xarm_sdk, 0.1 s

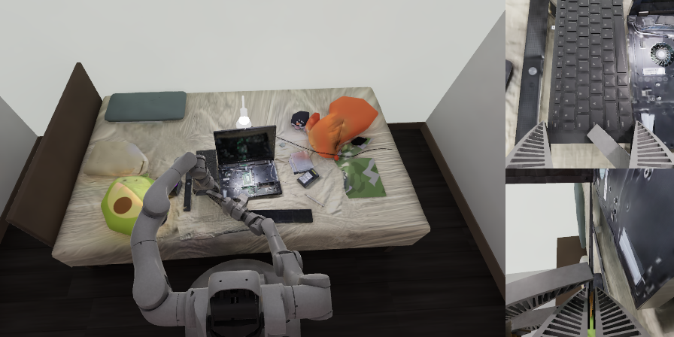R 636 156 48, 63 77 -10, -14 -1 -99, 6. L 645 169 58, 18 2 -98, 6 -100 -1, 115. Camera -137 -35 1422, 56 -3 -83, -5 -100 0
right.set_servo_cartesian([636.2, 156.1, 48.1, -95.6, 5.7, -39.6])
right.set_gripper_position(42)
left.set_servo_cartesian([644.7, 168.9, 57.8, -179.4, -10.5, 3.4])
left.set_gripper_position(815)

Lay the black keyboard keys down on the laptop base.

right.set_servo_cartesian([636.5, 156.6, 48.2, -95.6, 5.7, -39.4])
right.set_gripper_position(0)
left.set_servo_cartesian([645.5, 172.1, 57.8, -179.5, -10.9, 4.0])
left.set_gripper_position(850)
